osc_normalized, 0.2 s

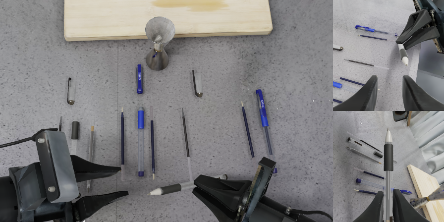R 236 -82 105, 50 82 -28, 68 -17 71, 10. L 236 39 151, 21 -85 -49, -96 -27 6, 25. Camera 154 5 718, 30 -6 -95, -2 -100 6

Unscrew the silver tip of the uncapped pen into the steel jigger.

[-0.005, 0.000, -0.001, 0.000, 0.000, 0.000, 1.00, 0.007, -0.086, -0.043, -0.003, -0.052, 0.011, 0.50]
